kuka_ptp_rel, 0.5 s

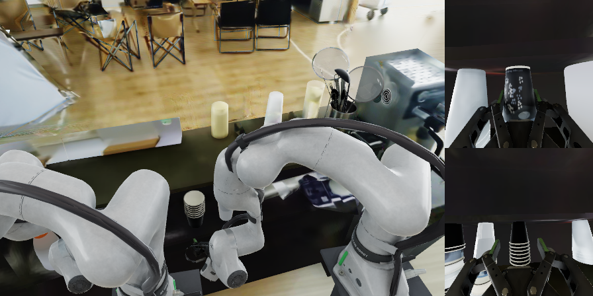R joints 55 78 7 -102 -133 114 -4, 378 107 62, 86 18 -47, -20 98 0, 90. L joints 67 80 -16 -109 -134 125 21, 454 561 63, 88 10 -47, -12 99 -1, 70. Camera -462 205 1209, 76 -15 -63, -18 -98 1

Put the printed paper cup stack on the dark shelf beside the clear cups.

R: GRIP(90.5)
L: PTP_REL {A1 0.05, A2 0.32, A3 0.13, A4 0.35, A5 0.45, A6 -0.08, A7 0.28}
L: GRIP(90.8)
